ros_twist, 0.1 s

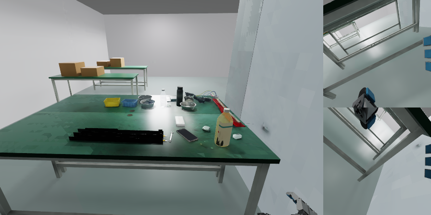R 569 -484 -125, 68 15 -71, -18 98 4, 142, tips -102 -34 149, -164 -200 127, -135 -219 125, -105 -237 123. L 450 440 -239, 87 30 -39, 29 -95 -9, 144, tips -105 36 147, -157 205 127, -126 221 127, -95 235 127. Base. Head 0 21. Camera 115 0 550, 93 0 -36, -1 -100 0

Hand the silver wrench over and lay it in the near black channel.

right_twist: {linear: {x: 0.000, y: 0.000, z: 0.071}, angular: {x: 0.00, y: 0.00, z: 0.00}}
right_gripper: {position: 0.142}
right_thumb: {thumb_x: 0.000, thumb_y: 0.000, thumb_z: 0.000}
right_index: {index_x: 0.000, index_y: 0.000, index_z: 0.000}
right_middle: {middle_x: 0.000, middle_y: 0.000, middle_z: 0.000}
right_ring: {ring_x: 0.000, ring_y: 0.000, ring_z: 0.000}
left_twist: {linear: {x: 0.001, y: 0.001, z: 0.066}, angular: {x: 0.00, y: 0.00, z: 0.00}}
left_gripper: {position: 0.144}
left_thumb: {thumb_x: 0.000, thumb_y: 0.000, thumb_z: 0.000}
left_index: {index_x: 0.000, index_y: 0.000, index_z: 0.000}
left_middle: {middle_x: 0.000, middle_y: 0.000, middle_z: 0.000}
left_ring: {ring_x: 0.000, ring_y: 0.000, ring_z: 0.000}
cmd_vel: {linear: {x: 0.000, y: 0.000}, angular: {z: 0.00}}
head: {pan: 0.00, tilt: 0.00}
